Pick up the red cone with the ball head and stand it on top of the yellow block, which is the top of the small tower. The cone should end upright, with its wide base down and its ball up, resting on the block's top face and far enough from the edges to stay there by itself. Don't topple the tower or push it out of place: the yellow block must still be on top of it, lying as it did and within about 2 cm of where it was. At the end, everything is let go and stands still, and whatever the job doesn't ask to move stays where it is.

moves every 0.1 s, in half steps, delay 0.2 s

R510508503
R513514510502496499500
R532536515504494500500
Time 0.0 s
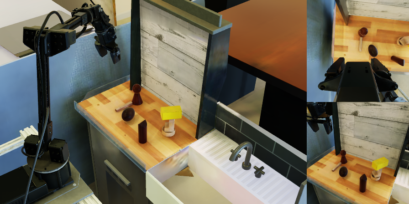C537 R465661513519597514429503571056

R549558521504494500500
R555580519501496502500
R558592520503496501500
R545582516
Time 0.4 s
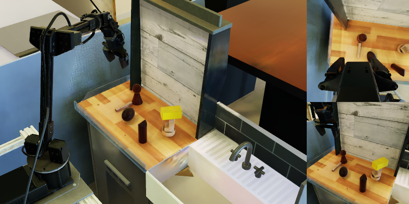C537 R474671516518597517426502567056

R533570513501498504500
R518546512
R512530508
R503514507
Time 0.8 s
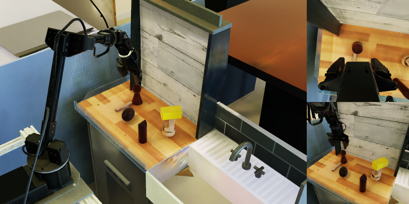C537 R482685517516597517425501566056

R497504510
R496500510
R495498509
R497500508
